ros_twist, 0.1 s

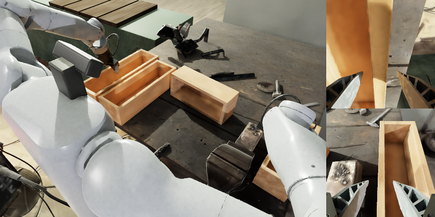R 498 -340 129, 60 1 -80, 2 -100 0, 40. L 465 470 69, 34 2 -94, -4 100 1, 56. Camera -103 -355 706, 55 48 -68, 66 -76 0

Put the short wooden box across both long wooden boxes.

right_twist: {linear: {x: 0.000, y: 0.000, z: 0.000}, angular: {x: 0.00, y: 0.00, z: 0.00}}
right_gripper: {position: 0.040}
left_twist: {linear: {x: -0.061, y: -0.001, z: 0.187}, angular: {x: 0.04, y: 0.02, z: 0.01}}
left_gripper: {position: 0.082}
